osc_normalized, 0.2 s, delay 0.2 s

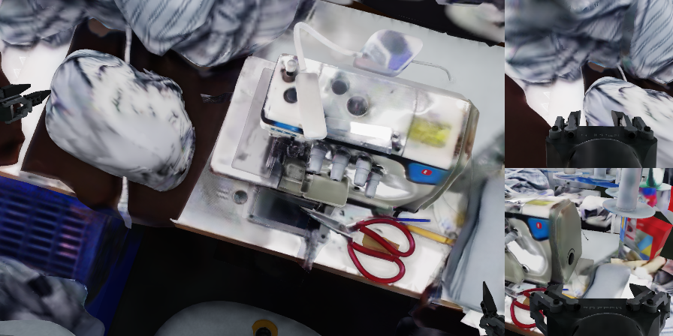R 309 -327 187, 80 25 -55, 29 -96 0, 102. L 411 544 59, 71 -29 -65, -8 -94 33, 50. Camera 120 33 1145, 24 8 -97, 30 -95 0

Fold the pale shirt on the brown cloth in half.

[0.000, 0.000, 0.000, 0.000, 0.000, 0.000, -1.00, 0.026, 0.013, -0.019, -0.016, -0.011, 0.010, 0.02]
